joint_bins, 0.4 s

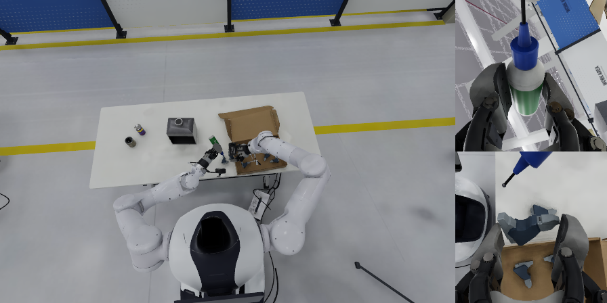R joints 12 -51 -40 -79 -26 -41 -5, 457 -98 147, 1 73 -68, 100 0 1, 60. L joints 39 -54 -6 -97 158 0 -29, 492 -23 216, 76 -65 -3, 33 42 -85, 36. Camera 2 -45 1335, 38 -3 -93, -8 -100 -1

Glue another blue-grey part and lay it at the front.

128 127 126 125 133 133 127 97 126 126 131 128 126 126 124 48
